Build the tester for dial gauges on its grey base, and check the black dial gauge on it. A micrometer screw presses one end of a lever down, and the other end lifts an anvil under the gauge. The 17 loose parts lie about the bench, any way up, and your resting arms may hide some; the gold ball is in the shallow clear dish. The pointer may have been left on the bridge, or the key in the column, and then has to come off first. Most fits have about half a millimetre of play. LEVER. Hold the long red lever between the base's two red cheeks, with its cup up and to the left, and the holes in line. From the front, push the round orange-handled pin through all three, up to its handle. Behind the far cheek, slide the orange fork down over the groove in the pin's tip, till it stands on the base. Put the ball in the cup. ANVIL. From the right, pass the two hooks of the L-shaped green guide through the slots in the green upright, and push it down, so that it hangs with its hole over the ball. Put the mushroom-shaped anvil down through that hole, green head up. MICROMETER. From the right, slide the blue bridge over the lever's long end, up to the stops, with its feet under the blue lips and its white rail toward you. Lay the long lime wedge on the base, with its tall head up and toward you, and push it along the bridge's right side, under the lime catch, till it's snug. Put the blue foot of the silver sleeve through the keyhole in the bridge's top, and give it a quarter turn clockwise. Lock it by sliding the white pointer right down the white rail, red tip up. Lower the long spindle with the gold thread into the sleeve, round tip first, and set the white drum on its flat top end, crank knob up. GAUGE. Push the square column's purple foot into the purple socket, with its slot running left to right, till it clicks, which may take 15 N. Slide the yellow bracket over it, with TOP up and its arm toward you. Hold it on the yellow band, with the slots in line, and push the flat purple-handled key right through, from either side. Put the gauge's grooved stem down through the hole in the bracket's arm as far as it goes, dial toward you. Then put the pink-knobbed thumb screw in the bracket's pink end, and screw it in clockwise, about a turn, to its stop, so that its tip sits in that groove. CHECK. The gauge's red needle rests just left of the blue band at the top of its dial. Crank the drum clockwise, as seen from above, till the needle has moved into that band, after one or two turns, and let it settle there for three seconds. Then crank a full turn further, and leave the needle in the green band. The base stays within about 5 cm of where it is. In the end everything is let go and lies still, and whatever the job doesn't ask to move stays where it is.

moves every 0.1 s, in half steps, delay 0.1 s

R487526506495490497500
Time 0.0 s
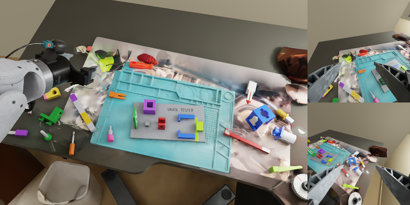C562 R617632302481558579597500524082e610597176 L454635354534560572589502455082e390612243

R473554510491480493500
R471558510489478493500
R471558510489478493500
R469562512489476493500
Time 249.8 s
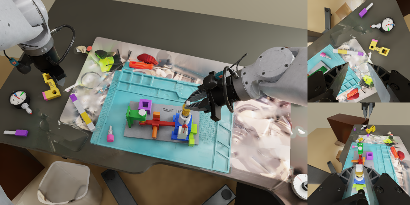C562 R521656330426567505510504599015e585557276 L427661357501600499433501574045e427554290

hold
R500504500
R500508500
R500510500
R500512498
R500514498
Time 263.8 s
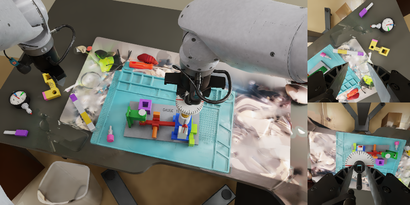C562 R524647330501600500401501511026e557542273 L427661357501600499433501574045e427554290

hold
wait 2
R498502500502498502490
R498506500
R500510498
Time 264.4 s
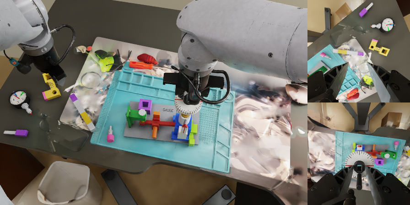C562 R523647330500600501401500511026e557542273 L427661357501600499433501574045e427554290

R500510498
R502512498
R502512500
R502512500
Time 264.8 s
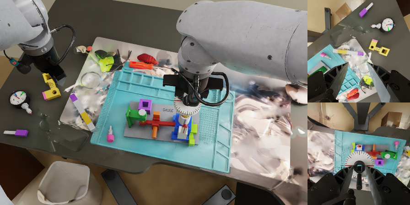C562 R523649330500600501401500511026e557543274 L427661357501600499433501574045e427554290

R502512500
R502512500
R502512500
R504512499
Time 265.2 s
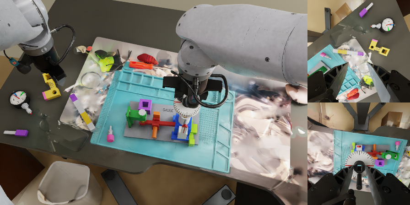C562 R523650330500600501401500510026e557543274 L427661357501600499433501574045e427554290

R500500500
R500500500
hold
hold
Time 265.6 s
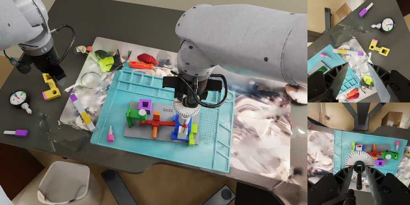C562 R523650330500600501401500510026e557543274 L427661357501600499433501574045e427554290

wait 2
R504498497
R505496495502500500490
R506496497
R504496499
hold
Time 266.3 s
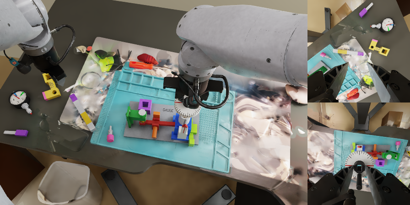C562 R523650329500600502401500511026e557543274 L427661357501600499433501574045e427554290

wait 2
R500504500
R500508500
R500512500
R500510498
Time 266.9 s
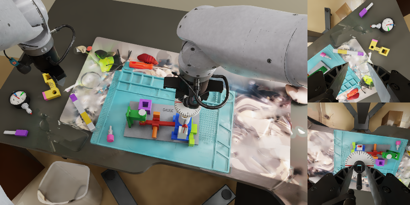C562 R523651330500600502401500510026e558543274 L427661357501600499433501574045e427554290

R502512500
R500512500
R500514500
R500510500
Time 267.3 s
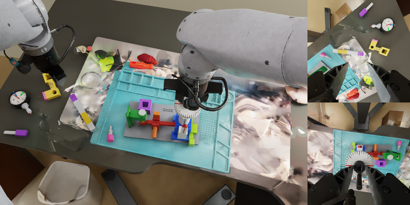C562 R523653330500600502401500510026e558544275 L427661357501600499433501574045e427554290

R500510500
R500510500
R500512500
R500510500
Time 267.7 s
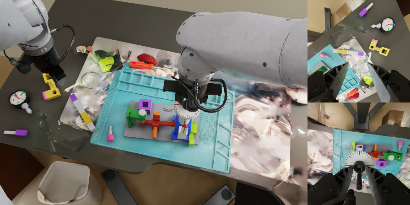C562 R524655330500600502401500510026e557545276 L427661357501600499433501574045e427554290

R500506500
hold
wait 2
R500500500500500500514
R500500500500500500512
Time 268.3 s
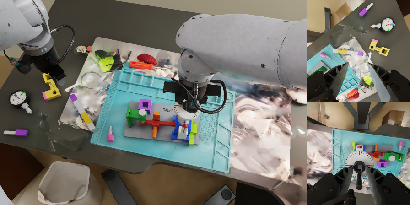C562 R524655329500600502401500510027e557545276 L427661357501600499433501574045e427554290

R500500500500500500510
hold
hold
hold
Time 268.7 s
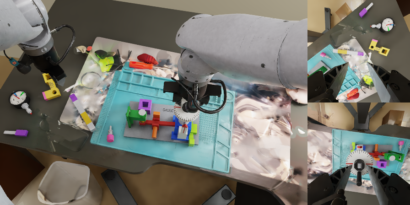C562 R524655330500600502401500510037e558544275 L427661357501600499433501574045e426554290

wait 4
R500478500 L505512495506486499500
R500454500 L511522488512472498500
R528456500 L517524479510470497500
R556470498 L518520483510472497500
R560484494 L514516488508480497500
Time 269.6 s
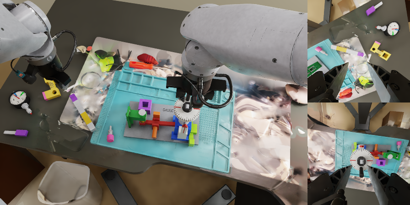C562 R529649329501600502400501510037e561542273 L429665355500600508419495558045e422553287

R558498494 L513516488508482497500e497494492
R566510493 L511514490508480499500e501492494
R574516492 L506516487506478501500
R548510493e546510494 L507512491504486499500
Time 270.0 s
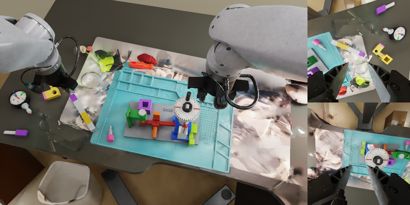C562 R542649329501600503400501510037e569541270 L431668353499599513411493545045e420553285

R546512494e546512494 L509512491506488497500
R555516492 L509512493510482499500
R571520490 L510516486508478499500
R547512491 L509512489504486499500
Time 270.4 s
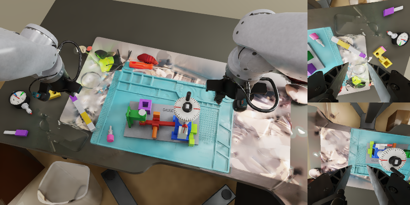C562 R553652328501600503400501510037e578543269 L432671351498598519406492533045e419553284

R545512492 L509512491504486497500
R557516492 L509514493508482499500
R573520490 L511518488508480499500
R545514492 L511512488504488497500
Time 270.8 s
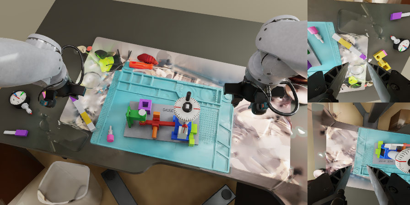C562 R565655327501600503400501509037e585545266 L433674350496597523403491520045e418554284

R546512494 L509512489504486497500
R560514494 L509514491508480499500
R574518492 L512518486508478499500
R546514494 L511514488504488499500
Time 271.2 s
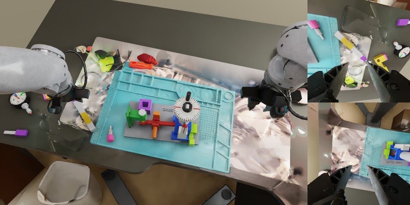C562 R576657326501600502400501509037e592548264 L435676349493596527401491507045e417555284

R546514496 L509514491504488499500
R560514496 L509514491508480499500
R574518492 L512518484508478499500
R546512494 L511514488504488497500
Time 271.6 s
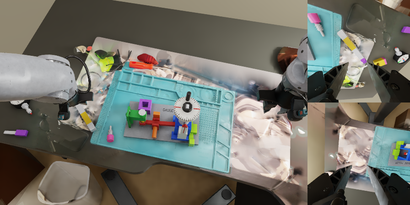C562 R587660325501600502400501509037e597551262 L436679347490594532401491494045e417556285

R518506496e496496501 L512518486506482497500
Re485488506 L512522486512470498500
R504498501 L517530477512468498500
L517530477512468498500
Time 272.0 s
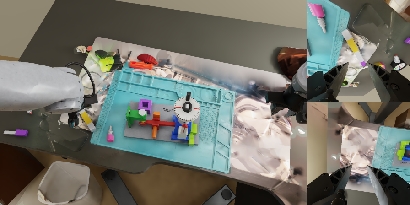C562 R589661324500600502401500510037e598551261 L438682345484592537403494475045e417560288

L517528477510470497500
L515526480508474497500
L512520484506480499500
Re485488506 L509512489502490500500
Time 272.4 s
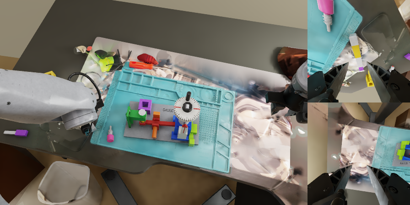C562 R589661325500600502401500510037e598551261 L440687342478589539410497456045e418565291

Re483486506 L509510493502492500500
L505510493504488499500
L507510491504490499500
L507510491504490499500
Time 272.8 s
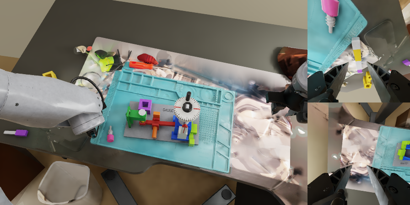C562 R590661325501600502401500510037e596550262 L440688341475588540414499450045e419567293

L507510493504490499500
Re483490506 L507510493504490499500
Re481488507 L505506493502494500500
L505504495
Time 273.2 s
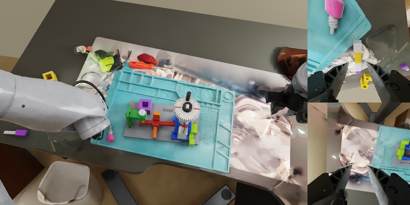C562 R589661325500600502401500510037e595549262 L441690340473587541417501444045e420569294

hold
hold
hold
hold
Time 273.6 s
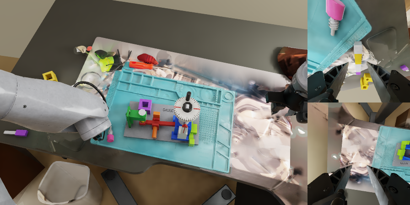C562 R589661325500600502401500510037e594549262 L442690339473587541417501444045e420570294

hold
hold
hold
L493514507500500498494
L490526514499500496494
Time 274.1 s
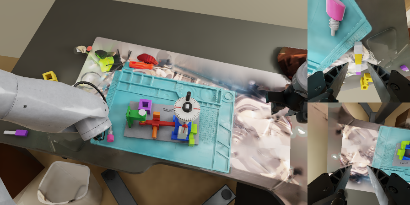C562 R589661325500600502401500510037e594548263 L442691340474587541417501444044e420571294

L486528514
L491518509
L493514509
L495514509
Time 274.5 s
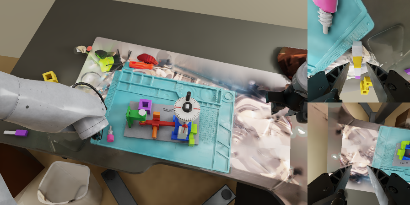C562 R589661325500600502401500510037e594548263 L440695342474588540417502444040e420573295

L495514509
L497514508
L497512508
L497512506
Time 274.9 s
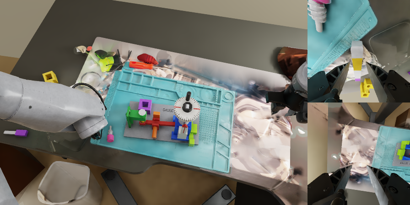C562 R589661325500600502401500510037e594548263 L439698343474588540417502444040e421575296

L497510506
L499506504500500500460
L501502504500500500460
L500500502500500500474
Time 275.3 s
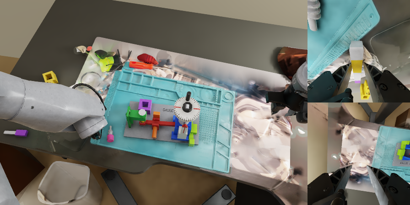C562 R589661325500600502401500510037e594548263 L438699344474588540417502444020e421576296

L500500502500500500481
L500500502500500500481
L500500502500500500481
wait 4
L503470506501498496490
L505442507501494494490
L518436526506484485490
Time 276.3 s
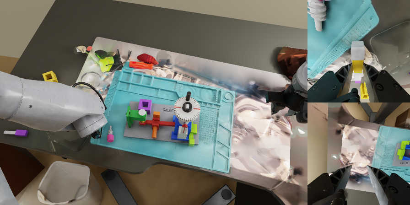C562 R589661325500600502401500510037e594548263 L439695344475589539419503442020e419575295

L529448536509476475490
L536456541510474470490
L535458546510472470490
L535460546510472472490
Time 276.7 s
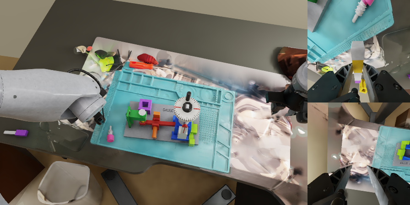C562 R589661325500600502401500510037e594548263 L445687349485591539433519429020e414572290

L535458546510472472490
L536460541508472471490
L534460544510472470490
L534460542510474472490
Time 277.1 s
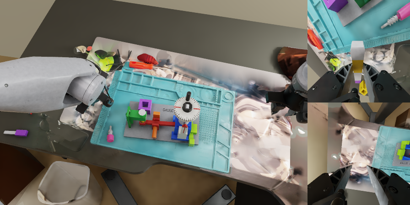C562 R589661325500600502401500510037e594548263 L452679357495591542454535418020e411574288

L534462540508474473490
L533466532508472473490
L532470524510472472490
L530476514508474473490
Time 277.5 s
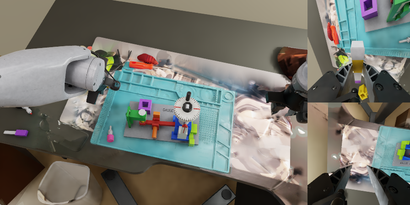C562 R589661325500600502401500510037e594548263 L459673363504588546479546414020e408577287

L531478508508474471490
L531478506508472471490
L531478506508472473490
L531476508508474473490
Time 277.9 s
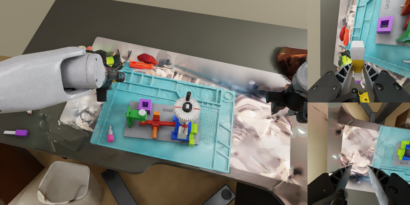C562 R589661325500600502401500510037e594548263 L465670364511585552507552415020e405581284

L531476506508474471490
L531478506508474471490
L531478506506474473490
L531478506506474473490
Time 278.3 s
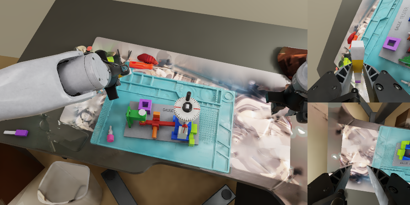C562 R589661325500600502401500510037e594548263 L471666365517579559534551421020e403586283

L531476506508474473490
L533476506508474473490
L533476506508474473490
L532480500508474473490
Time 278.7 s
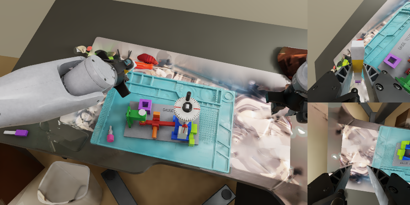C562 R589661325500600502401500510037e594548263 L477662366519573566559546433020e403590282

L533484491508476471490
L532488481508476471490
L527492476508474473490
L526494472508474473490
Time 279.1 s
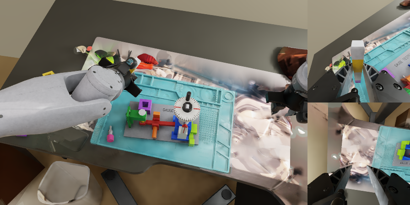C562 R589661325500600502401500510037e594548263 L482660363519565574579535449020e403594282

L530494472506474473490
L530492472506474473490
L533492473508476473490
L531494474506478473490
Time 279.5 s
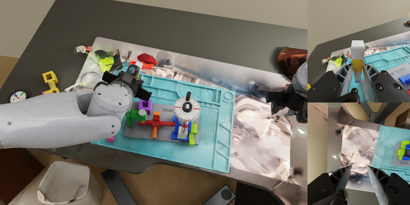C562 R589661325500600502401500510037e594548263 L487659358516557581593520468020e405599284

L527496474505480475490
L522494483506486483490
L516500488504490487490
L513502492503492490490
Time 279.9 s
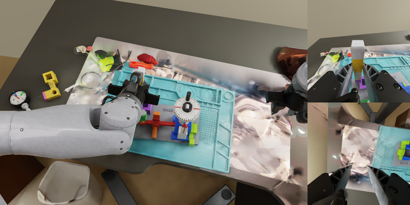C562 R589661325500600502401500510037e594548263 L490660354513553584598508480020e408603286

L511504492503492492490
L511502494505492491490
L511504494503494492490
L509506495503494494490
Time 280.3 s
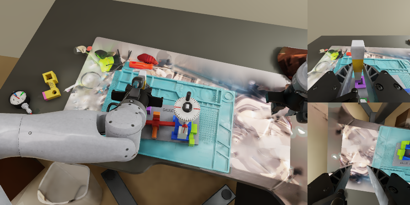C562 R589661325500600502401500510037e594548263 L492662352512551585599502485020e410605287

L506502497503496495490
L504500499
L502496502
L502494502
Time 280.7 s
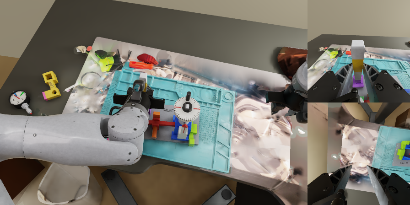C562 R589661325500600502401500510037e594548263 L493662352511550586599500487020e411607287

L500494502
L500494502
L500496502
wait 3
L500502500
L500506498
L500512498
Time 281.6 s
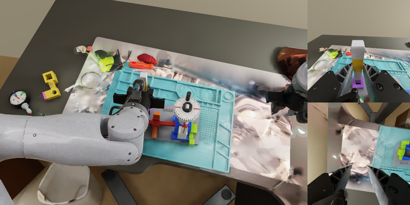C562 R589661325500600502401500510037e594548263 L493662352511550586599500487020e411607287

L500516498
L500514500
L500514500
L500514500
